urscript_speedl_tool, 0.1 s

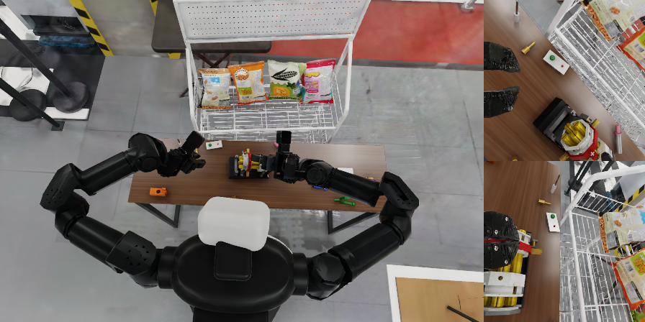R 42 1148 446, -49 73 47, 87 47 18, 0. L -179 1139 432, 25 89 38, 71 10 -70, 20. Camera 1327, -1 94 35, 100 1 0

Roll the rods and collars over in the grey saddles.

speedl(in_tool([-0.004, -0.004, 0.018, 0.00, 0.00, 0.00]), a=5) # right
rq_move(255) # right
speedl(in_tool([0.000, 0.000, 0.000, 0.00, 0.00, 0.00]), a=5) # left
rq_move(204) # left
